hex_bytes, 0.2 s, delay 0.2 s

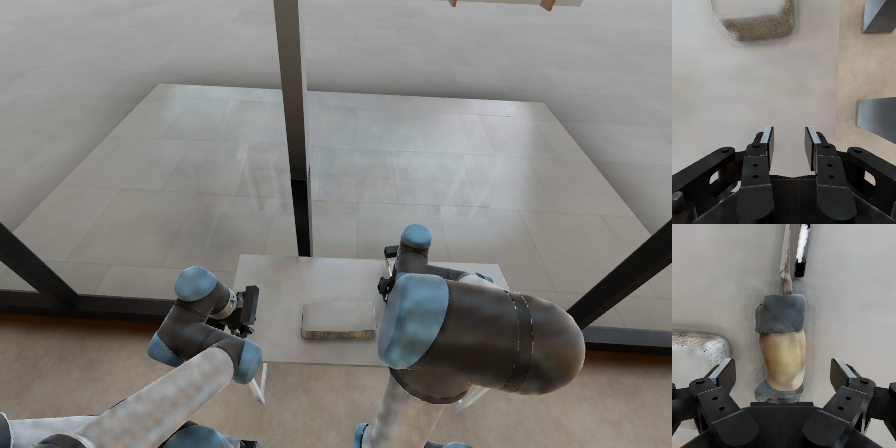R 224 905 538, 0 100 0, 99 0 17, 80. L -223 868 414, 22 96 15, -1 15 -99, 28. Camera 1003, 2 73 68, 100 -3 0

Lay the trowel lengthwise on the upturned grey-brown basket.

80C7FA8D98008008001B8800800800800800800ABA
